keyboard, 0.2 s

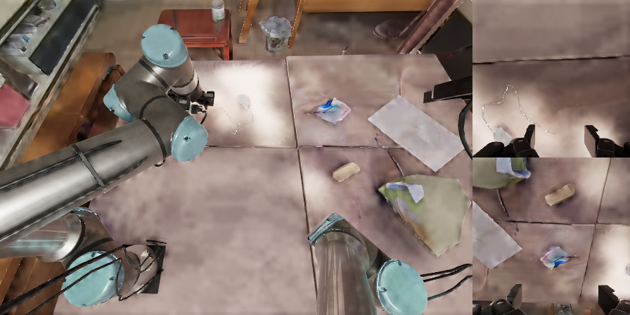R 441 308 283, 4 86 50, -100 4 0, 88. L -142 513 444, -2 94 35, -100 -5 7, 61. Camera 756, -1 90 43, 100 1 0

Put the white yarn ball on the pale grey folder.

L> a36 r19 s39 k3 e1 l1
